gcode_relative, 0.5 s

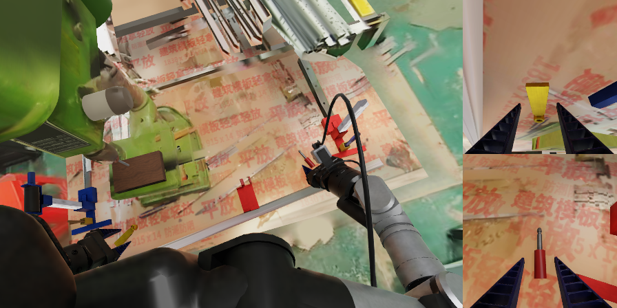R 222 -479 13, 66 19 -72, 28 -96 0, 46. L 190 200 15, 19 -36 -91, 89 46 1, 53. Camera 74 -247 843, 31 1 -95, -31 -94 -11

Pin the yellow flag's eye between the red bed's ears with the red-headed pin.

T1 G91 G1 X0.4 Y-0.4 Z-0.7 A-0.1 B0.0 C0.0 S0.0
T2 G91 G1 X0.0 Y0.0 Z-0.7 A-0.1 B0.0 C0.1 S0.0
